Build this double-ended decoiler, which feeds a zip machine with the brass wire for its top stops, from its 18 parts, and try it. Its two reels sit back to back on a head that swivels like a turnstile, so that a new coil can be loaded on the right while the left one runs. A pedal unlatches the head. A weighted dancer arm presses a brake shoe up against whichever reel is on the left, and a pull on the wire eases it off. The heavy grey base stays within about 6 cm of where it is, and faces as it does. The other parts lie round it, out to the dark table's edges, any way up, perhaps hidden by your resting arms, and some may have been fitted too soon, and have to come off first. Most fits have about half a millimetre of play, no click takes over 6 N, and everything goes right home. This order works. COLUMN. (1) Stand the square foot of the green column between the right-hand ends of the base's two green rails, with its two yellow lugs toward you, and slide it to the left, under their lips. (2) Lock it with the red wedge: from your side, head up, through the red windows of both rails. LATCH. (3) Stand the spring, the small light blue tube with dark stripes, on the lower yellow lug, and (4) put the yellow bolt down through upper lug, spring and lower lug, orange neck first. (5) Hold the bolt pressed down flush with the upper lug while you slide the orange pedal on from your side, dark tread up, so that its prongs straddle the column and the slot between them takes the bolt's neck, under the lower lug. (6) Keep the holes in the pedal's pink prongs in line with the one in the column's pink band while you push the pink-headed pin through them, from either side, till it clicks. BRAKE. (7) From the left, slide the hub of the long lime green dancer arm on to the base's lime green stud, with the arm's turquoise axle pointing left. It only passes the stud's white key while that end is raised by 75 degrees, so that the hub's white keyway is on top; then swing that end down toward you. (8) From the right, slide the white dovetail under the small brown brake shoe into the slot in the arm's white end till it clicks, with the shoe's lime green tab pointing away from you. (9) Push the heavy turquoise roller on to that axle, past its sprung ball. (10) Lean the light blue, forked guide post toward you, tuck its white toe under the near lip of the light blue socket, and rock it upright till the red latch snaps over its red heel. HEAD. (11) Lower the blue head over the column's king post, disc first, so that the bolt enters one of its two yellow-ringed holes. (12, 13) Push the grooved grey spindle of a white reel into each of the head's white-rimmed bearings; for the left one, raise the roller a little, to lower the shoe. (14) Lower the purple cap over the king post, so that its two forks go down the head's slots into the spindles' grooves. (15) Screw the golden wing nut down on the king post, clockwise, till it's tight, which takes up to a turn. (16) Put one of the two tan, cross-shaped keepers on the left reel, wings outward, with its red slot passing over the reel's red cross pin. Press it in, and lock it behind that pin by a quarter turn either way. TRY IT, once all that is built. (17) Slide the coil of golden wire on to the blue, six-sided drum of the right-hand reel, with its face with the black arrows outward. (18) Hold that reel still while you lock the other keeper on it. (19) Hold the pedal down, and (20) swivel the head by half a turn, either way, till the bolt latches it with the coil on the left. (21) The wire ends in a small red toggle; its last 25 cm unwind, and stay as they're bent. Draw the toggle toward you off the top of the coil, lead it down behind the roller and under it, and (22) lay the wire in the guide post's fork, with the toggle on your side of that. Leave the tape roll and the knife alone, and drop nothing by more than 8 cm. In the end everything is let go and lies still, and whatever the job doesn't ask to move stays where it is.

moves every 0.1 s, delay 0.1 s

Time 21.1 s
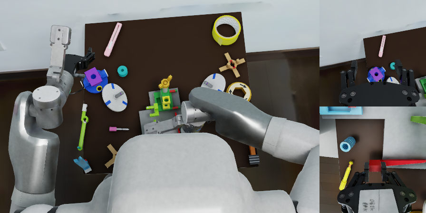C574 R518815313488599490486508599022e593725286 L443750363507559581599502490070e424740238

R499500502
hold
hold
R500500503
R500500506
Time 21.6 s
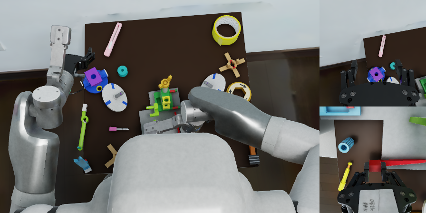C574 R518815314488599490486508599022e592725286 L443750363507559581599502490070e424740238

R500500507
R500500508
R500500508501501500490
R500501509
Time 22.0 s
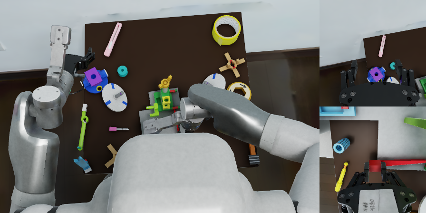C574 R517815316488599491486507599022e592725287 L443750363507559581599502490070e424740238

R500502509502501500490
R500502509503501500490
R499502509504500501490
R498502508503500501490
